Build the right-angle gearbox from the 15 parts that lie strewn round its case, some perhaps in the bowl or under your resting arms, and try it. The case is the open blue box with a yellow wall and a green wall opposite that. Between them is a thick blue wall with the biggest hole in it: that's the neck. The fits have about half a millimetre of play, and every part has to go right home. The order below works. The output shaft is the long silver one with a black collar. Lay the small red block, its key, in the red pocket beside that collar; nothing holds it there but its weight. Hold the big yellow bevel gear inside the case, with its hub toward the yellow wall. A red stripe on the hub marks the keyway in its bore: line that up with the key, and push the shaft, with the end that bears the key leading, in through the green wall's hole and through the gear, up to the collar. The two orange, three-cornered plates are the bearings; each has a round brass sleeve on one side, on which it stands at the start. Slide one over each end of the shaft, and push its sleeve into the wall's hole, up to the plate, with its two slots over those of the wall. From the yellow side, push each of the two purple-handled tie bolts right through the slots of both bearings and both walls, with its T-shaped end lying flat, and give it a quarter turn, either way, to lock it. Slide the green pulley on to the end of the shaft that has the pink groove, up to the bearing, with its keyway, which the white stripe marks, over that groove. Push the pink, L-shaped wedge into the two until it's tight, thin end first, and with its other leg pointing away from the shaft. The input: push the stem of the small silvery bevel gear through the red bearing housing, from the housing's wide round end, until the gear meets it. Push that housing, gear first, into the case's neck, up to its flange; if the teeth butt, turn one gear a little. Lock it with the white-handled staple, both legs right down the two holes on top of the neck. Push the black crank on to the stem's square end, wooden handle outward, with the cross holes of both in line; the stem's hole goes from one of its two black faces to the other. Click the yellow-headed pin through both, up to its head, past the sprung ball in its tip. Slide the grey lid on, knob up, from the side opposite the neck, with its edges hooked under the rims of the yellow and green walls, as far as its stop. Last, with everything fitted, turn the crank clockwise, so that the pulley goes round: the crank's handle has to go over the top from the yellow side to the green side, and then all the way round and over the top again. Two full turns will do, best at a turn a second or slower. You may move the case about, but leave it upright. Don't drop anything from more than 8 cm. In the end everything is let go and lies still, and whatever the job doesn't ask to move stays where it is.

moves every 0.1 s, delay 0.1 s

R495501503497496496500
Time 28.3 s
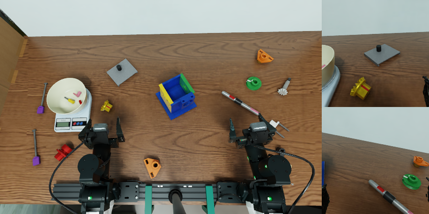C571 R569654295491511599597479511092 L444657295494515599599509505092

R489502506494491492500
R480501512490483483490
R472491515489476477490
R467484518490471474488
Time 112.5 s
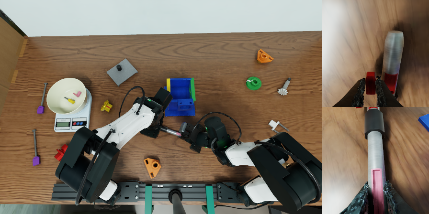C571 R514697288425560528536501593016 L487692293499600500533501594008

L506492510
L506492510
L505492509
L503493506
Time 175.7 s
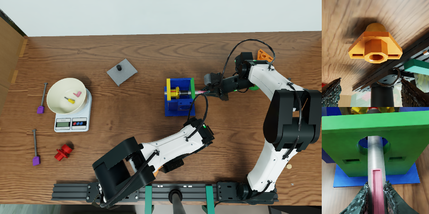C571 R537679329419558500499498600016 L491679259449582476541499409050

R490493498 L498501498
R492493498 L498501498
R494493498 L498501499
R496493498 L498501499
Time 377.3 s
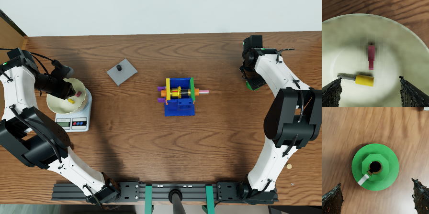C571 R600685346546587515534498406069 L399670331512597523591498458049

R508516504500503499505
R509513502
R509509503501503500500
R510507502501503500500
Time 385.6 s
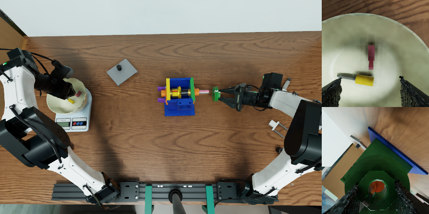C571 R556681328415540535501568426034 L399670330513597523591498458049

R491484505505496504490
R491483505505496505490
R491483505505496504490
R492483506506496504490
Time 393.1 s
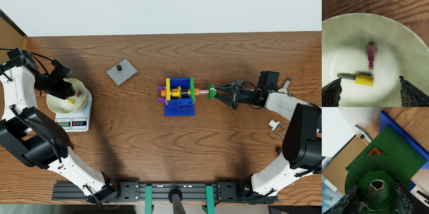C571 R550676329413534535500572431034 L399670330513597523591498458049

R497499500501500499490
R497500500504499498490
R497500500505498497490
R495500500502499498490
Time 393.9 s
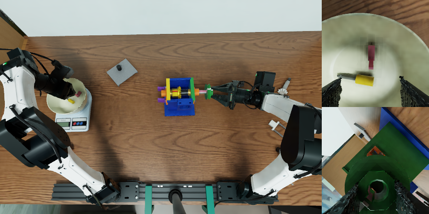C571 R547676329413534535502574433034 L399670330513597523591498458049

R493500500494503502490
R493499500497501501490
R492499500499500500490
R493499500501500499490
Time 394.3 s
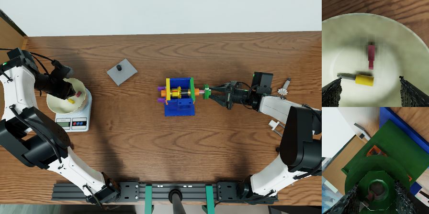C571 R545676329413534535500572431034 L399670330513597523591498458049

R493499500503499498490
R493499500503499498490
R493499500504499498490
R492500500501500499490
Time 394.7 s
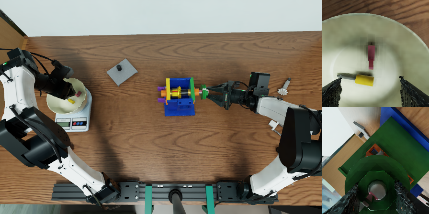C571 R542676329413534535502574433034 L399670330513597523591498458049

R492500500498501500490
R493500500496502501490
R493500500496502501490
R492500500497501500490
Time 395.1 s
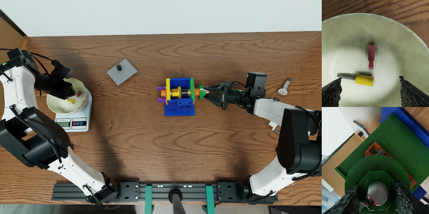C571 R540676329413534535502574433034 L399670330513597523591498458049

R491499500
R491499500
R500500500500500500490
hold
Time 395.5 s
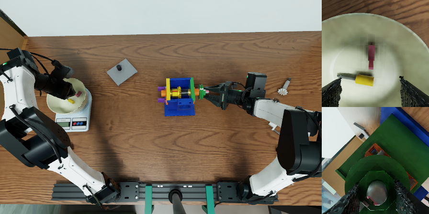C571 R540676329414535536500573432034 L399670330513597523591498458049

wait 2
R499500500500500500514 L500503500
R499500500500500500507 L500505500
R499500500500500500514 L501510499500500500495
R500500500500500500506 L501516498500501501495
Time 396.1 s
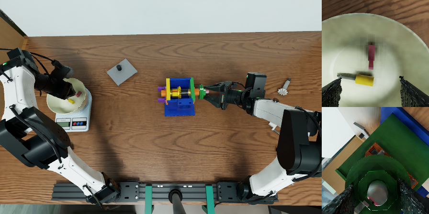C571 R540676329413534536501573432043 L399670331512597523591499458048

R501500500 L502520497499501500494
R502500500 L503519496498501500494
R512498498 L503517498498501500494
R521497496 L504519498
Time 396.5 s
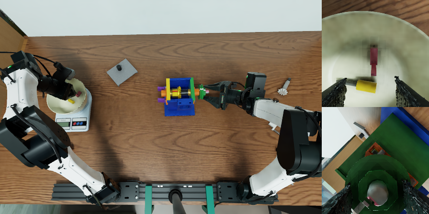C571 R540676328413535536501573431048 L398674331512596524591500458040

R529494491503499499500 L504521499
R534492488507499498500 L505522498
R524492476520494496500 L505520498497500500495
R514491465532489495500 L505517498498500500495
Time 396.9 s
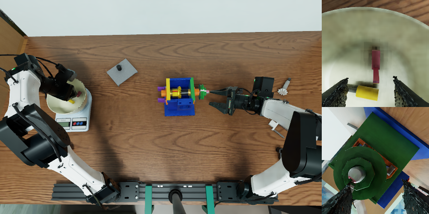C571 R548676321413535534501571429048 L398678332511596524591500458035

R504495458538484493500 L505514498498500500495
R499500460541481492500 L506512497
R498500468546480491500 L506510497
R497499471549480491500 L506510498
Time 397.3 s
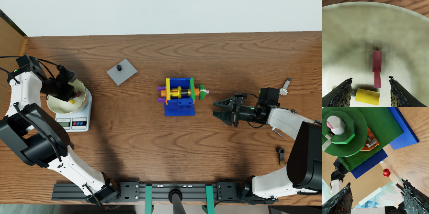C571 R547675309410531530514586451048 L398680332511596525591500458031

R497499475551480492500 L506509498
R496500477552480492500 L505509498
R496501480552480492500 L505509498
R497504482552480492500 L506509498
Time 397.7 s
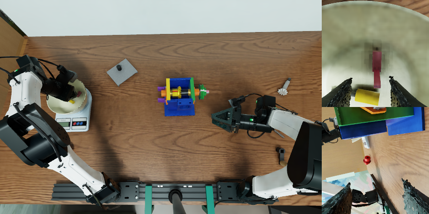C571 R544675299406526521526596495048 L398680332511596525591500458031

R496505485551480492500 L506509498
R496505488553480491500 L505509498
R495505490552480491500 L506509498
R493506488549480491500 L506509498
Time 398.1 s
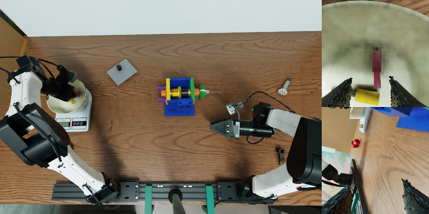C571 R542675291404525514528582549048 L398680332511596525591500458031

R491507487546479491500 L506509498
R490507486544479491500 L506509498
R488507486543479491500 L506509498
R487506487543480490500 L505507498
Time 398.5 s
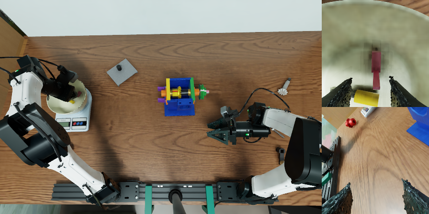C571 R538676288404528505519549585048 L398681331511597524591500458031

R482506495541481491500 L502504499
R478506502536482491500
R479505507523487493500
R483505509511492495500
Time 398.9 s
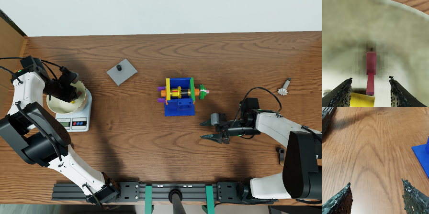C571 R532676288406535501504507600048 L399682331511597523591499458031

R492505507502497497500
R497504506
R500504506498501498500
R500503506
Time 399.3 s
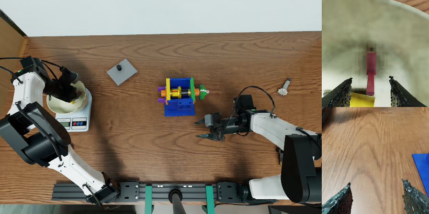C571 R529677289407537499499500600048 L399682331511597523591499458031

R500503505
R500503505
R501503505
R501503504
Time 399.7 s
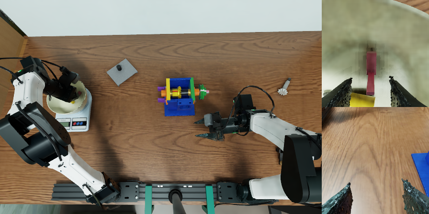C571 R528677290407538499499500600048 L399682331511597523591499458031

R501502504
R501502504
R501502504
R501502504
R501502504
R501502504
R501502504
R501502504
R500502502
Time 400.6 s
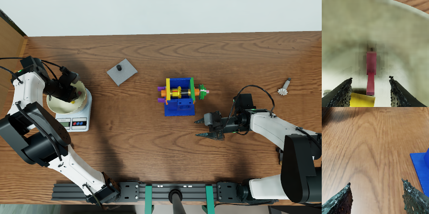C571 R529677290408538500499499600048 L399682331511597523591499458031

R500503502
R500502501
R500502501
R500502501
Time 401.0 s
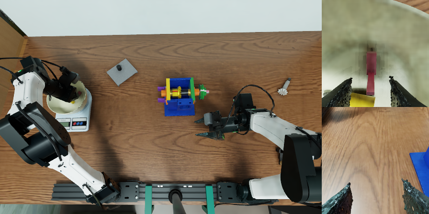C571 R529677290408538500500500600048 L399682331511597523591499458031

R500502501
R500502501
R500502501
hold
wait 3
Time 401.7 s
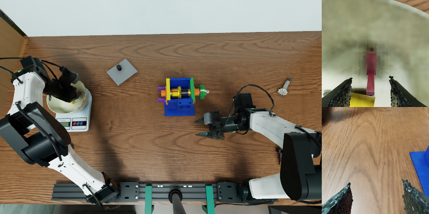C571 R529677291408539499500501600048 L399682331511597523591499458031

hold
L500500500500500500469
L501500500500500500469
L500500500500500500492
hold
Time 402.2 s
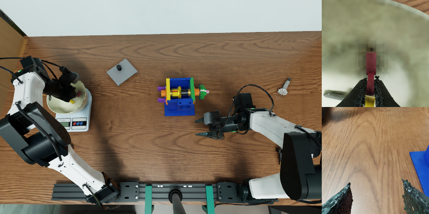C571 R529677291408539499500501600048 L399682331511597523591499458005

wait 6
L500493499
L500486499
L500470501
L499455504
L502440506506502501496
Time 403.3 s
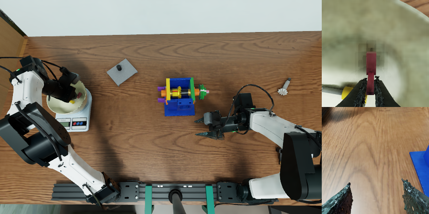C571 R529677291408539499500501600048 L400679329514597519591496458005

L509432503507504499496
L527433496511509495496
L542434494517514492496
L559443488519519487496
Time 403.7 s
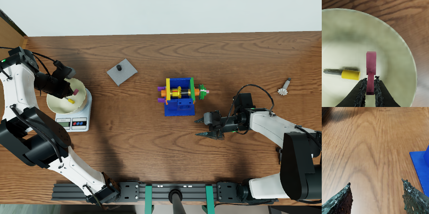C571 R529677291408539499500501600048 L404666327518597519589492455005

L570457480518521483496
L575471477517523480496
L576477476517523479496
L577479476518523479496
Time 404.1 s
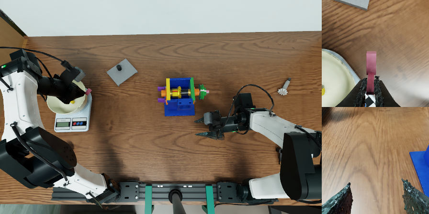C571 R529677291408539499500501600048 L424656320537589525577485438005

L576479477519523479496
L576481477520523479496
L575483477520523478496
L575486475519522478496
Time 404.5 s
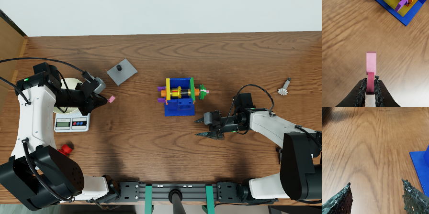C571 R529677291408539499500501600048 L447655312560576524557480420005

L574488475519521477496
L573491473518521477496
L571493472516520476496
L569497471514520476496
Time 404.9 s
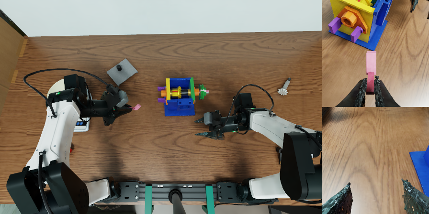C571 R529677291408539499500501600048 L473659303580557518530488405005

L568501469512519476496
L562510469508517477496
L556518468503515479496
L541528472497511484496
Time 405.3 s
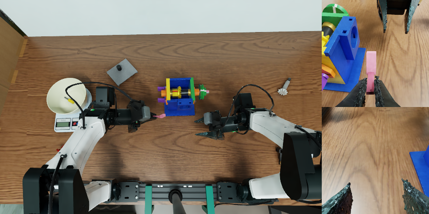C571 R529677291408539499500501600048 L495665297592538510507508401005

L530537476490508489496
L525530483488504493496
L525518488490502496496
L521507491490500497496
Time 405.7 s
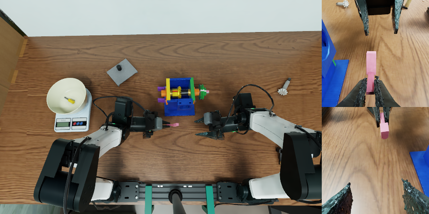C571 R529677291408539499500501600048 L505676293596529502500507400005

L516505494491499499496
L509504496492498500496
L505502498494499500496
L502501499496499500496
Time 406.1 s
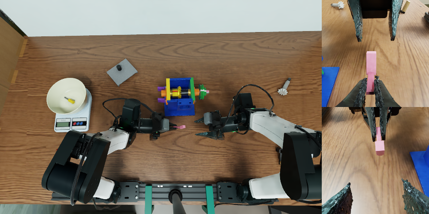C571 R529677291408539499500501600048 L510678291596529501500502400005

hold
L501498499
L501498499
L501498499
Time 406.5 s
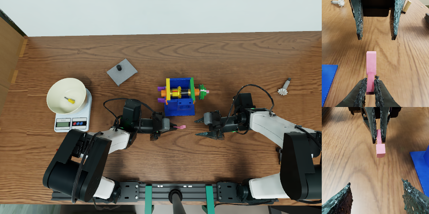C571 R529677291408539499500501600048 L510678292596529501501499400005

L500498499
L500498498
L500498498
L500498498
L500498498
L500498499
L501497499
L501497499
L501497499
L500497499
L500497499
L500497499
L500497499
L500497499
L500497499
L500497500
L500497500
L501497500
L501497500
L500497500
R495500500 L500497500
R490499501 L500497500
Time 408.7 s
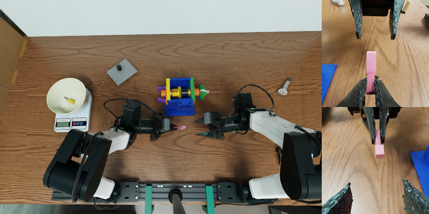C571 R528677291408539499499500600048 L510679291596529501501498400005

R483499501498500500488 L501497500
R481500498496500500488 L500497500
R484500495494501499494 L500497500
R488503492493502499500 L500497500
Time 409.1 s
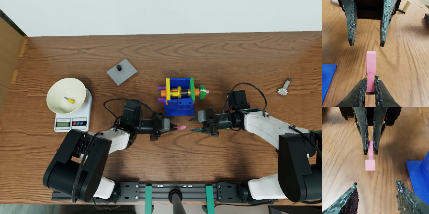C571 R523677294408538499497497600037 L510678291596529501501498400005

R490504493495502499500 L500498500
R491504492495502499500 L500498500
R493504493496502499500 L500498500
R494504493496502499495 L500498500
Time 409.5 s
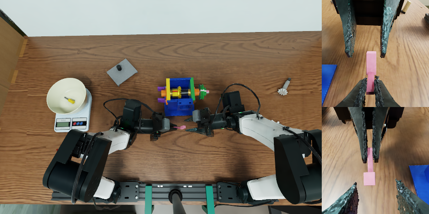C571 R519678294408538498498499600037 L510678291596529501501499400005

R494504493497501499495 L500498500
R494505492497501499500 L500498500
R496505492 L500498500
R498505492497501499500
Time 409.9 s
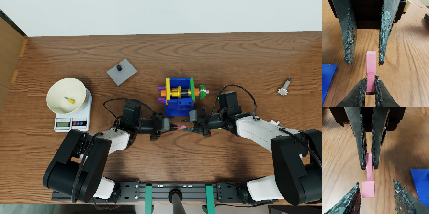C571 R516678294408539499498500600032 L510678291596529501501499400005

R500504493
R501504494
R501504494
R501504494
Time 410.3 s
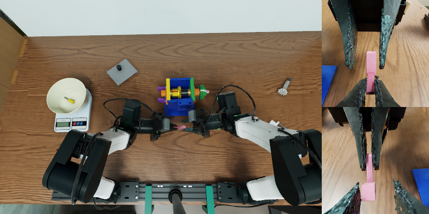C571 R516678293408539499499501600032 L510678291596529501501499400005

R501504493
R501504493
R501504493
R501504493
R502504493
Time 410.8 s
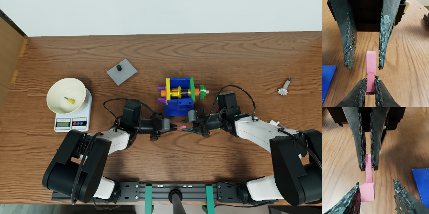C571 R515679293408539499499502600032 L510678291596529500501499400005

R501502495
R501500498
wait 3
R501499498
hold
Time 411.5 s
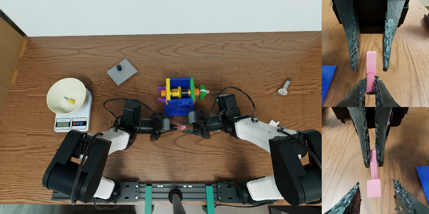C571 R516680292408539498499503600032 L510678291596529500501499400005

hold
hold
hold
hold
hold
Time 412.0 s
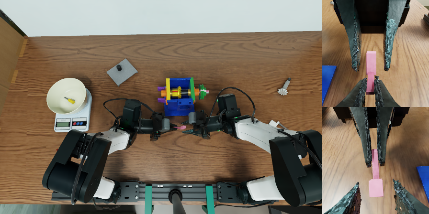C571 R516679292408539498499502600032 L510678291596529500501499400005

hold
hold
hold
R500500500500500500468
R500501500500500500468
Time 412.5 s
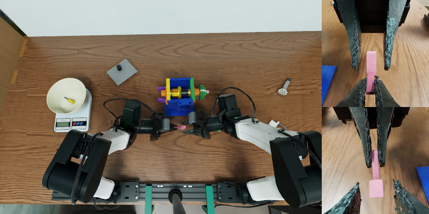C571 R516679292408539498499502600021 L510678291596529500501499400005

R500500500500500500491
R500500500500500500492
R500500500500500500492
R500500501500500500492
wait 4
L501500500500500500514
L501500500500500500510
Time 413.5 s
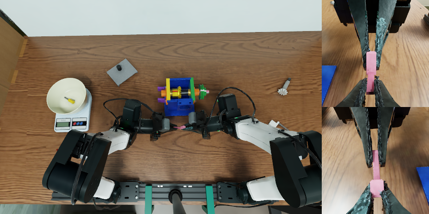C571 R516679292408539498499502600009 L510678291596529500501499400008

L500500500500500500522
L500500500500500500515
L500500500500500500508
hold
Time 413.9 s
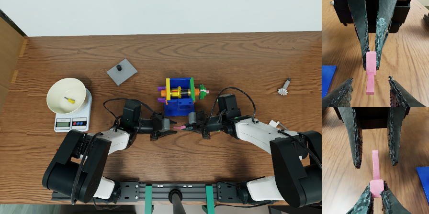C571 R516679292408539498499502600009 L510678291596529500501499400030

L491496500
R501500500 L482491500
R508496500 L472483503503500499500
R516493500 L467477506507501498500
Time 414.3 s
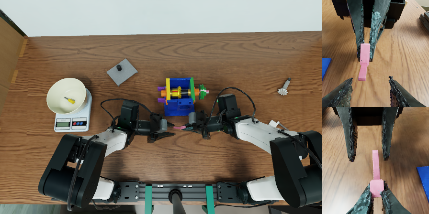C571 R516680290409540497499506600009 L505678289595531499502489401030

R515489505504500501492 L474478507511502497500
R522483509510499500492 L475478508516503496500
R531482506510498498492 L473479506513503497500
R534483507513498497492 L472481507514503497500
